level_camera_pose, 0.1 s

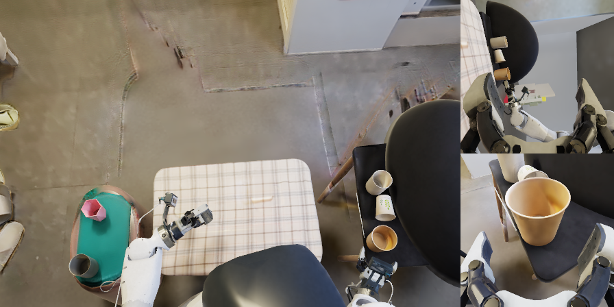R 516 1365 218, 43 19 88, 90 0 -44, 107. L -77 1184 335, 83 -13 54, -9 -99 -10, 95. Camera 1375, -1 91 41, 100 1 0
R629841304543519588590500456107 L481796334583487554491401490095

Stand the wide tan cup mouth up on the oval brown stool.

R629844304543519588590500456109 L481796334583487554491401490096
